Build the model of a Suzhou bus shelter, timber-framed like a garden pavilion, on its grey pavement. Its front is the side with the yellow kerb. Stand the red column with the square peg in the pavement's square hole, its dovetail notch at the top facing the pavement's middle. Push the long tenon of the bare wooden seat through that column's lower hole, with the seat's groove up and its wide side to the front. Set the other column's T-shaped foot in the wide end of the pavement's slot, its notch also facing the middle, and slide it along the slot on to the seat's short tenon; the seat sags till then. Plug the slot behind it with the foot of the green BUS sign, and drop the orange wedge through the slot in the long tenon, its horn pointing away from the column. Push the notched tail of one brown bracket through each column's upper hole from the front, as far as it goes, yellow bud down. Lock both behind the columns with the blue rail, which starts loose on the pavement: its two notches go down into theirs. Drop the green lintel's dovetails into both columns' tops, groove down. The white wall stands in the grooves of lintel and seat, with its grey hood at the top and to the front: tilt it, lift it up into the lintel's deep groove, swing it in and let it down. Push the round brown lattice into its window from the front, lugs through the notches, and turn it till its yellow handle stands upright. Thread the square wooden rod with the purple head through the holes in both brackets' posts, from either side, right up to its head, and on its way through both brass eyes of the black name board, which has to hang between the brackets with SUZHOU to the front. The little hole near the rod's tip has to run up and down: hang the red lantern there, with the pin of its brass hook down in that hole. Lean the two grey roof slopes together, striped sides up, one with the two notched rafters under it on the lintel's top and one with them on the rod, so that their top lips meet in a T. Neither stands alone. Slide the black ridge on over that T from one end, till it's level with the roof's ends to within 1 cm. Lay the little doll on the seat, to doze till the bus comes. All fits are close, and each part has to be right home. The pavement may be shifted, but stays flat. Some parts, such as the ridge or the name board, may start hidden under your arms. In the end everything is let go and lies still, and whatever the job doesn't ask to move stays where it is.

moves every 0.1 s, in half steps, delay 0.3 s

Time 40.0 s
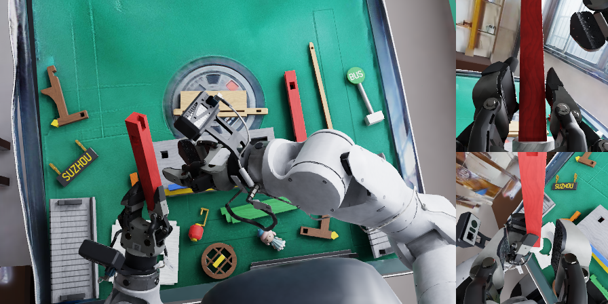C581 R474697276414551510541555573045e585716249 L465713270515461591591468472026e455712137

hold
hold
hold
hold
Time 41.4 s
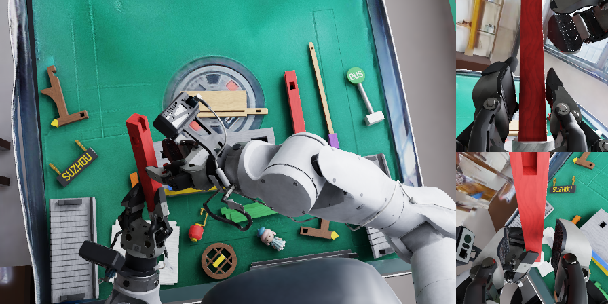C581 R467701278417554514546553571045e581714252 L465713269515461591590468471026e455712137

R487506504
R488506502
R486506502
R490504500500500500460
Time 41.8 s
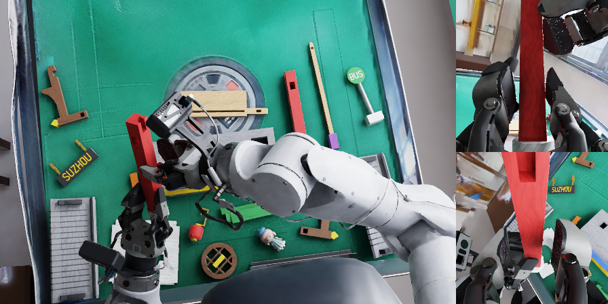C581 R464703278417554514547553571045e580713253 L465713269515461591590468471026e455712137

R496502501500500500460
R498500502502500500468
R498500500500500500475
R500500500500500500476
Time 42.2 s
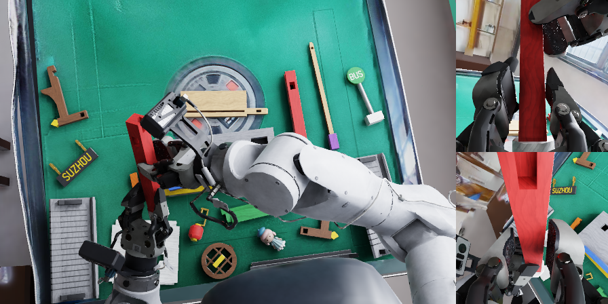C581 R463703279417554514547553571026e579713253 L465713269515460591590468472026e455712137

R500500500500500500476
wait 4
L502500500500500500518
L502500500500500500518
L502500500500500500515
hold
hold
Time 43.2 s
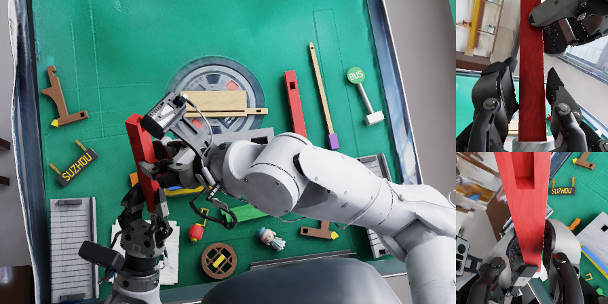C581 R463704279417554514547553571026e579713253 L465713269515461591590468471040e455712137

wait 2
L495508483
L493514468
L493518466
L494518473
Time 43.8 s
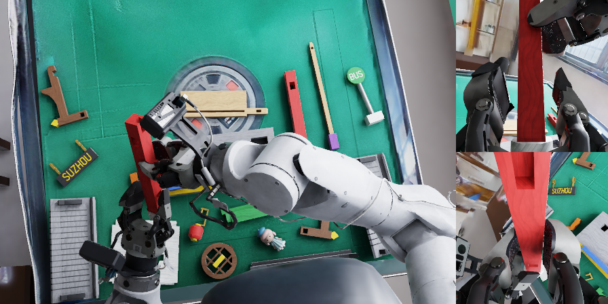C581 R463703279417554514547553571026e579713253 L465713268515460590590468471042e455711136

L496516477
L497514481
L497510483
L497510483
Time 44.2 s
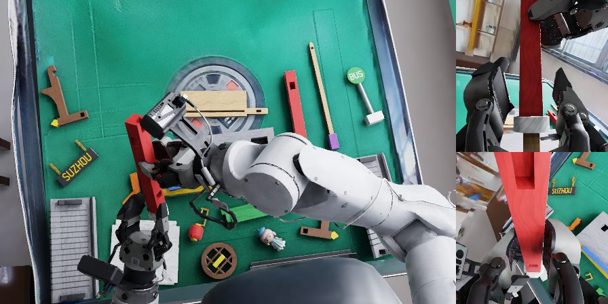C581 R463703279417554514547553571026e579713253 L464715263515460591590468472042e454708133

L496510485
L496510485
L496508487
L497508491
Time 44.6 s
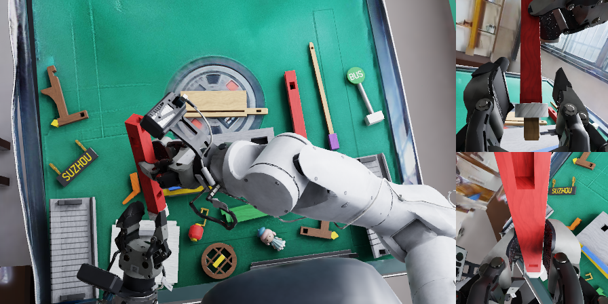C581 R463704279417554514547553571026e579713253 L464717259515460591590468472042e453706131

L499506496
L498504498
hold
hold
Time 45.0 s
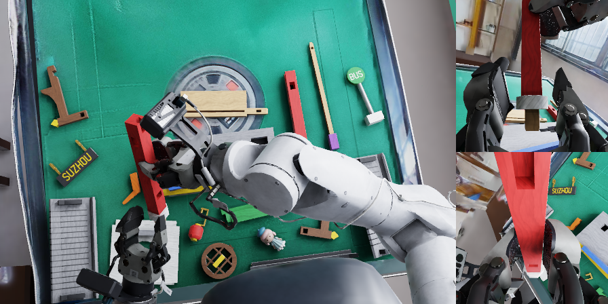C581 R463703279417554514547553571026e579713253 L463718258515460591590468472042e452706132

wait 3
L501480516507512497500
L503458533515526494500
L494444548521544493500
L488444551523556494500
L476452547518558499540
L473462540512560504540e351504605
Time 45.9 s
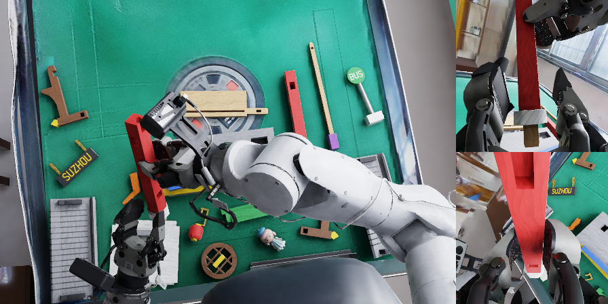C581 R463703279417554514547553571026e579713253 L464712263529452583581466452042e443710138

L465472529502554514540e337464595
L462478520494552521540
R500502502512498502490 L454488509485540532536
R499504504526496502490 L443494501479528541521
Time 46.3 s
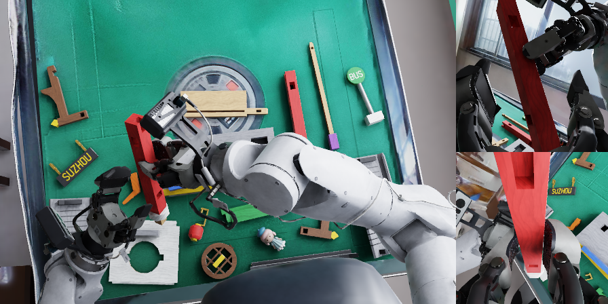C581 R463703279417554514547553571026e579714252 L457703270564448557550471418092e413707158

R501518508538492502490 L436504485476508547507
R500530514544488505490 L425512478478492549500
R500556524548480506490 L421516463480480545500e500406423
R500574535550474506490 L404518456487468544500e542466379
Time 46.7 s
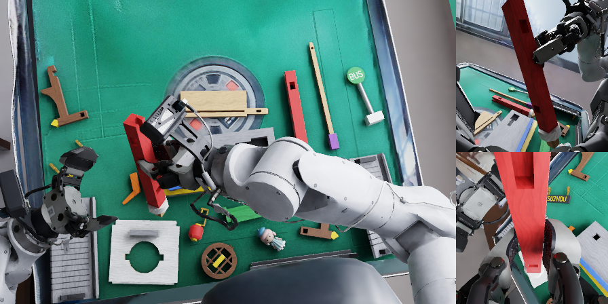C581 R462703280415549521543541581026e582714251 L445701271580472553546472416120e392687165

R503592545539470506490 L390512452492466535500e552488381
R503596545531468507490e520504489 L394506454498472524500e544488414
R505594545521468506490e500500500 L428504468500488512500
R504588537513466504490 L449502477
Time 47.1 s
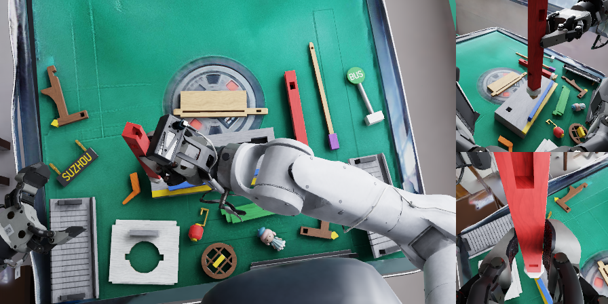C581 R460713286407534517522511597026e589715248 L428704263574499567566480427120e390671154

R501570531508472503490 L471500489
R500556522502476502490 L490506496
R498538512500480502490
R498528510498484500490 Le495484505
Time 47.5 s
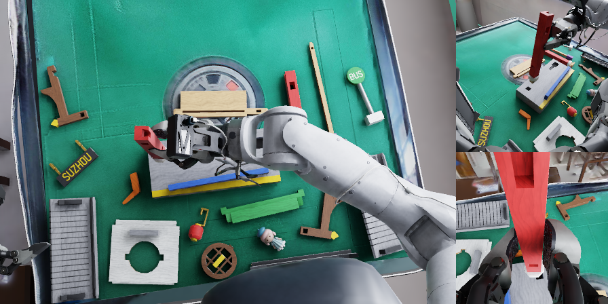C581 R461730292404528498498499600026e589715249 L417704258570502571570484431120e394668146

R497514506498492500490 Le495484505
R497504504
hold
hold
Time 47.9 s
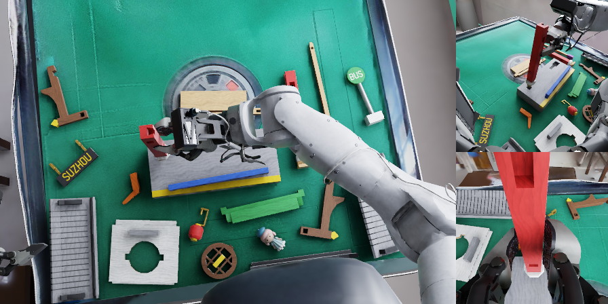C581 R461736294405527487486501599026e584713252 L417704258571502571570483431120e393667147

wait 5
R502506500
R502512500
R504512501
R502512498
R500510498e507490509
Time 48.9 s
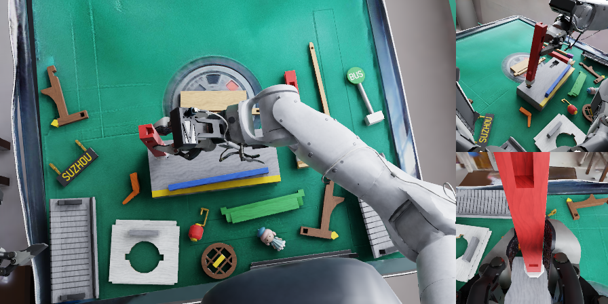C581 R460736294404527487486500599026e584713252 L417705258570503571570483431120e393666147

R500512498e508488511
R504512503
R503510505
R502512502
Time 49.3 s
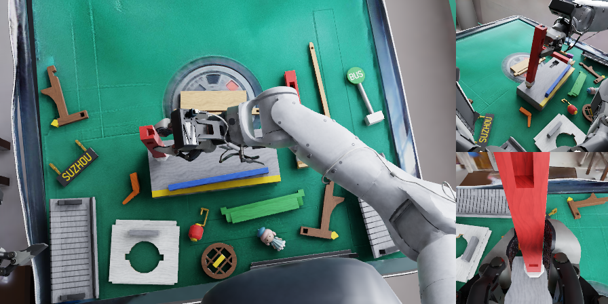C581 R460738293405526486486501599026e584712253 L417705258570503571570483431120e393666147

R500508500
R500506500e503494505
R500506500e505494505
R502508498
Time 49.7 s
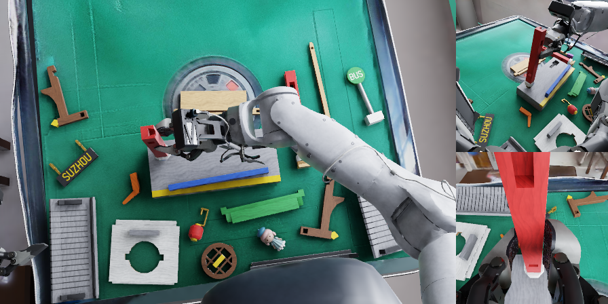C581 R461739294404526487486500599026e584711254 L417705258570503571570483431120e393666147

R502506500
R502502502
hold
hold
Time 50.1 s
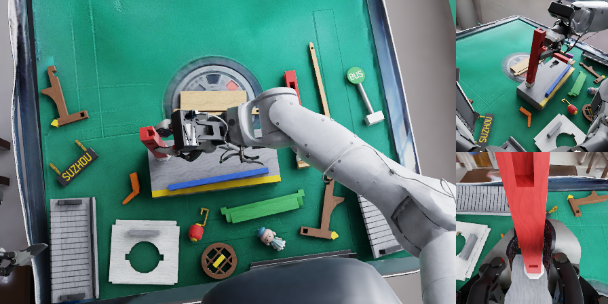C581 R460740293405527487486500599026e584711254 L417705258570503571570483431120e393666147

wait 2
R502504500
R502508500500502502490
R502512500
R502516500
R500518500
R500516498e501492508
R500514498e503488509
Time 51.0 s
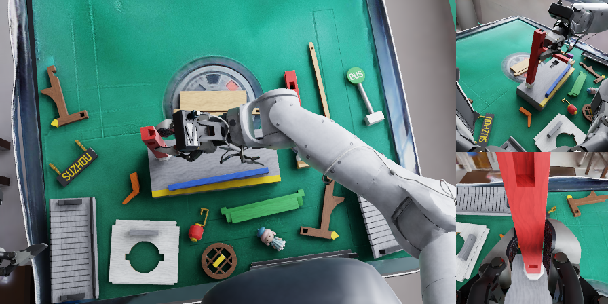C581 R461741294404526487487500599026e584711254 L417705258570503571570483431120e393666147

R500510498
R500508498
R500508498
R500508498
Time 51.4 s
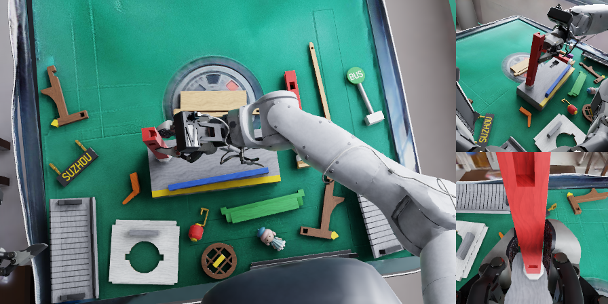C581 R461743294404525488487500599026e584710255 L417705258570503571570483431120e393666147

R500506498
hold
hold
hold
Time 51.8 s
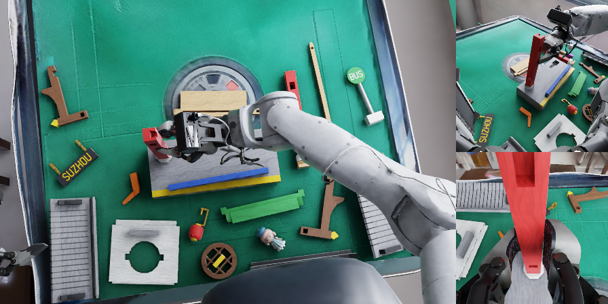C581 R461744294404526488487500599026e584710255 L417705258570503571570483431120e393666147

hold
hold
hold
R500500500500500500518
R500500500500500500518
R500500500500500500515
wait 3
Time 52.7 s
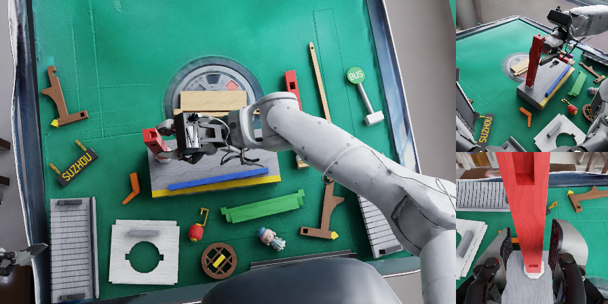C581 R461745293404526488487500599042e585710255 L417705258570503571570483431120e393666147

hold
R516494503
R530492503
R535490508
R530492505
R524494504
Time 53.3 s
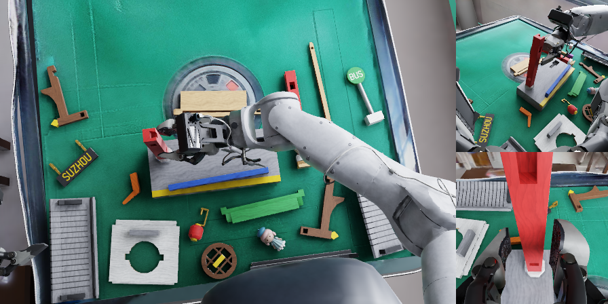C581 R463744294404526487487500599042e586710254 L417705258570503571570483431120e393666147

R520496503
R518496503e517484509
R516494503e519482509
R516496503
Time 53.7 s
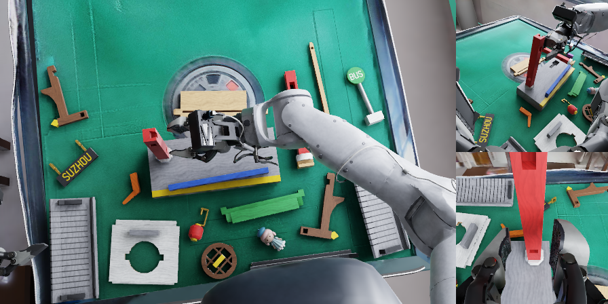C581 R468743294404526487487500599042e591709254 L417705258570503571570483431120e393666147

R515494505
R510496504
R504496501
R502496500
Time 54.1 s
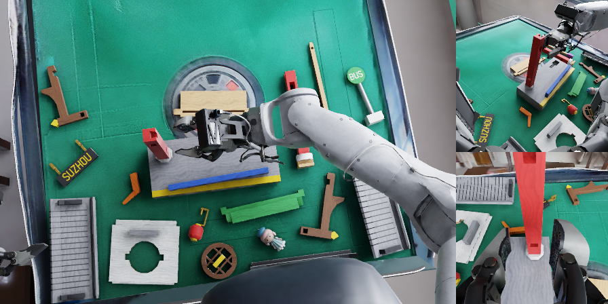C581 R471742295404526488487501599042e593707255 L417705258570503571570483431120e393666147

hold
hold
hold
R518490511496502499495
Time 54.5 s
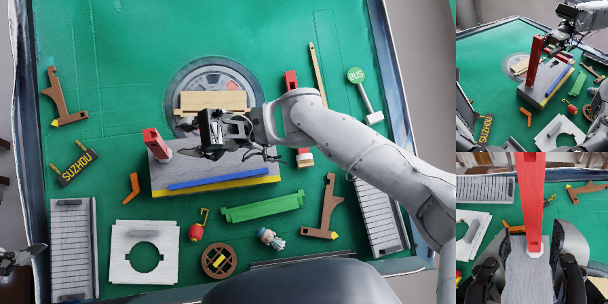C581 R472742295404526487487501599041e596706255 L417705258570503571570483431120e393666147

R536482518494506499495
R553474537482516499500
R563470547468526499500
R565480551458534497500
R561488546452540496500
R553502535448540496500
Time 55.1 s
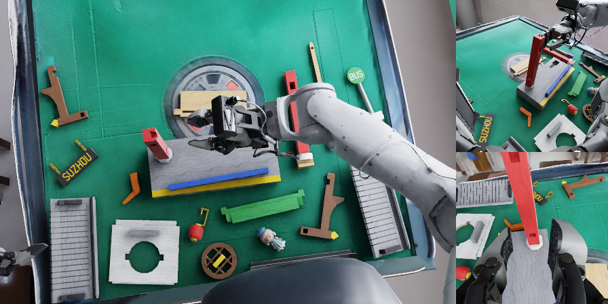C581 R480737301403525494498516599038e601704253 L417705258570503571570483431120e393666147

R546508528448540496500
R541514523446540495500
R538516518446538495500
R534518516448540496500
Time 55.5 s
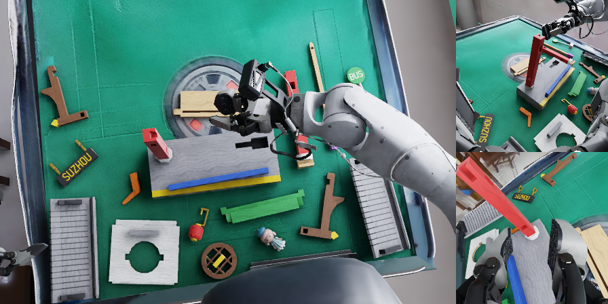C581 R492737310406530515530554578038e610702249 L417705258570503571570483431120e393666147

R532520513448540498500
R529522509448540498500e506518479
R529526511448540498500e499522482
R523526508445540499500
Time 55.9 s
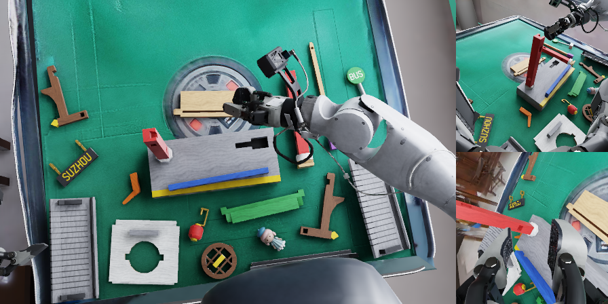C581 R499741314412540527548575545038e614703246 L417705258570503571570483431120e393666147

R521528507446540497500
R519526507448538498500
R517526505449538500500
R519530507448540498500
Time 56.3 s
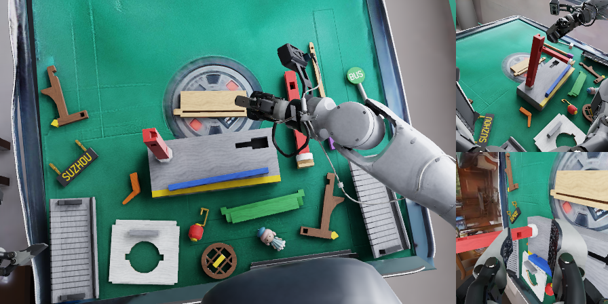C581 R505748316424555533557582496038e613706243 L417705258570503571570483431120e393666147

R519534505446540497500
R515532507447540500500
R515532505449540500500
R515532505452538498500
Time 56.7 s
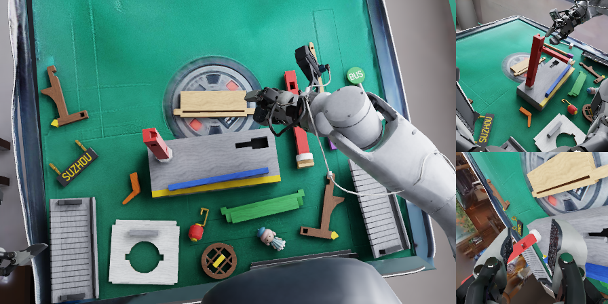C581 R511754318435570530551569449038e608710243 L417705258570503571570483431120e393666147

R523536508450536494500e493464543
R528538513450538494500
R524538514452538494500
R515536508454534497500e469484531
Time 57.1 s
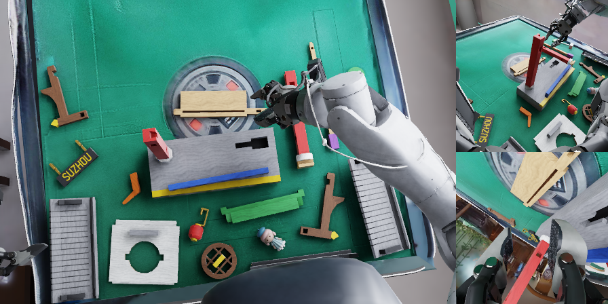C581 R514761317442579519532543415038e603710247 L417705258570503571570483431120e393666147

R512536512458532497500e472476536
R512538514470522495500
R502538512480516497500
R495522503490508498500
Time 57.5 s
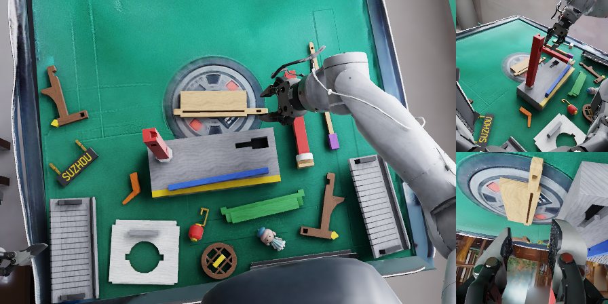C581 R518769319448585505508510401038e598707253 L417705258570503571570483431120e393666147

R496506499e497490508
Re503490507
hold
hold
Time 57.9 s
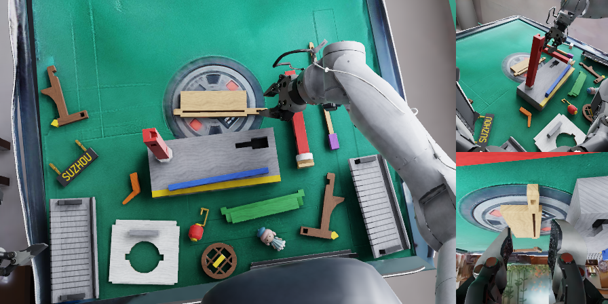C581 R518774321449586501501501400038e594706256 L417705258570503571570483431120e393666147

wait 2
R490520500
R480536499500500502500
R481534495
R483530493e486492512
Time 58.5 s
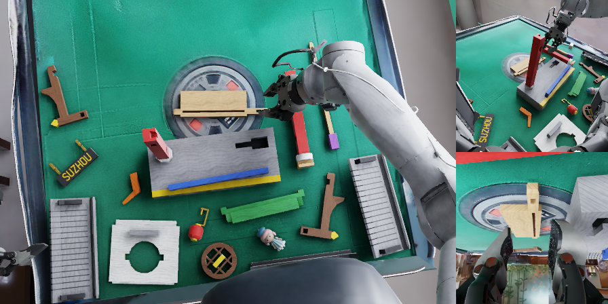C581 R518776322449586502501502400038e593705256 L417705258570503571570483431120e393666147

R485526495e488486514
R492524499
R494514501
R492512499
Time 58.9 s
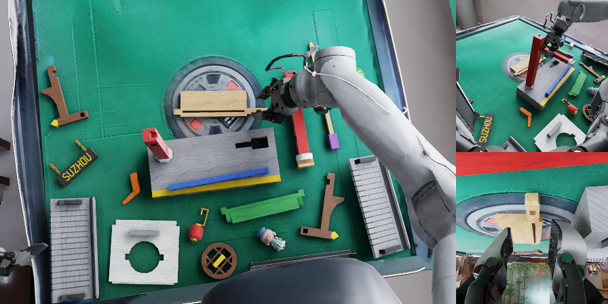C581 R514781321448586501501501400038e590705257 L417705258570503571570483431120e393666147

R490512498
R490514498e490486513
R490514498e490484515
R498514502
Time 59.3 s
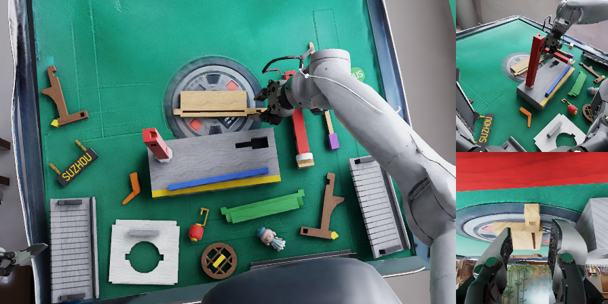C581 R513783321449586501501502400038e588704258 L417705258570503571570483431120e393666147

R498508502
R496504499498500500463
R498500500498500500463
R498500498500498500476
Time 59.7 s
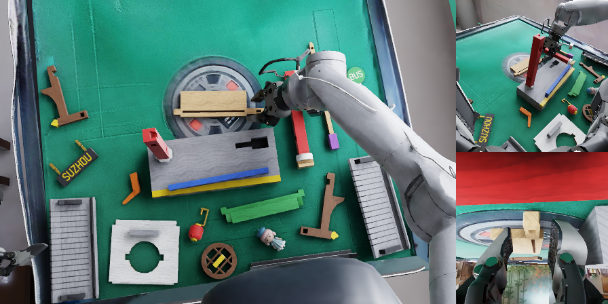C581 R512786321449586501501501400038e587703260 L417705258570503571570483431120e393666147

R498500498500498500487
R498500498500500500487
R498500500500500500487
hold
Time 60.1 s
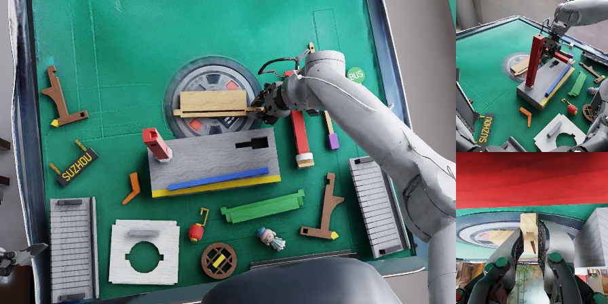C581 R512786321449586500501501400014e586703260 L417705258570503571570483431120e393666147

hold
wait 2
R498480498 L502498500505506509463
R500460498 L504496499510512516463
R502432502 L504486503517516523474
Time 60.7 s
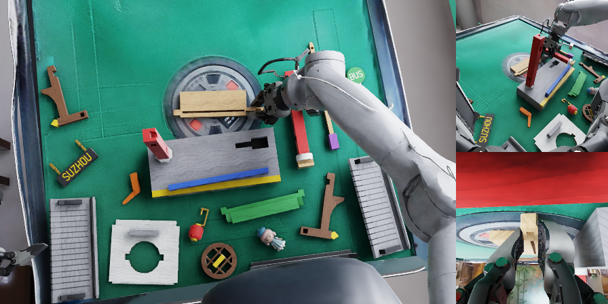C581 R512786320449586500501501400014e588702260 L417705258571503570570485430114e393666148

R506418503503500505490 L506484503518520527492
R511398492508498513490 L513478504525526534500e483490528
R518388479511496518490e592466481 L519474505532532542500
R520386465515496523490e600466470 L525470506536534542500
